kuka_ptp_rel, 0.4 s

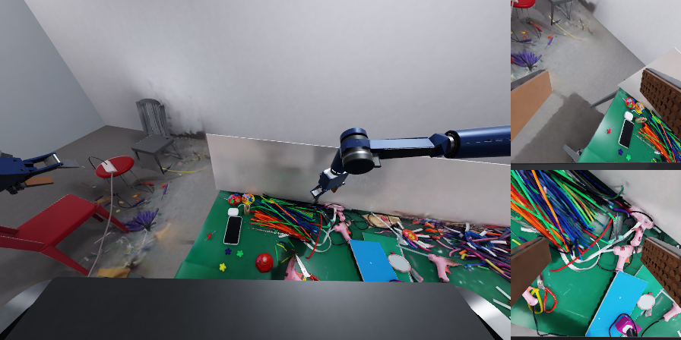R joints -1 40 -111 -100 -76 -125, 459 -294 278, 21 -11 -97, 37 -91 19, 75. L joints -70 -92 -152 100 -105 157, 336 525 511, 77 1 -64, 34 -85 41, 75. Torso joints 149. Base. Camera 16 -1 822, 74 0 -67, 1 -100 1

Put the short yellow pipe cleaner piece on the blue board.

R: PTP_REL {A1 -9.36, A2 16.46, A3 7.28, A4 -3.12, A5 4.74, A6 -3.67}
